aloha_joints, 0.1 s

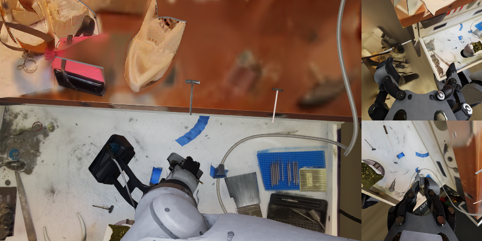R joints 15 -49 -14 -127 -21 33 75, 373 -100 251, 43 5 -90, 77 -54 34, 11. L joints 122 -64 -163 -130 -2 -40 -81, 252 442 358, 74 -31 -60, -38 -92 0, 121. Camera 305 -179 998, 20 11 -97, 9 -99 -9
[2.130, -1.125, -2.848, -2.272, -0.039, -0.691, -1.411, 1.00, 0.261, -0.857, -0.251, -2.211, -0.367, 0.574, 1.310, 0.09]

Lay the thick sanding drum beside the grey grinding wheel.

[2.130, -1.125, -2.848, -2.272, -0.039, -0.691, -1.411, 1.00, 0.334, -0.899, -0.222, -2.191, -0.278, 0.730, 1.369, 0.00]
